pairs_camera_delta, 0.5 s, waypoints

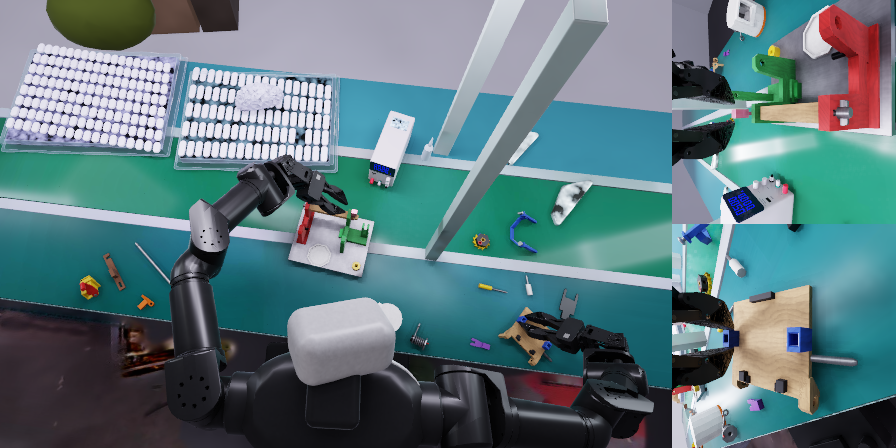R 571 294 1311, -58 -11 81, -67 63 -39, 22. L 23 -52 1319, 68 40 62, 25 -92 32, 21. Camera 1389, 0 -34 -94

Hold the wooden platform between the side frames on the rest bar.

R: position x=+0 y=-13 z=-38 rotation rx=+0.0 ry=+0.0 rz=-0.1 grip=-22 | L: position x=+0 y=+0 z=+0 rotation rx=+0.0 ry=-0.1 rz=+0.0 grip=+1
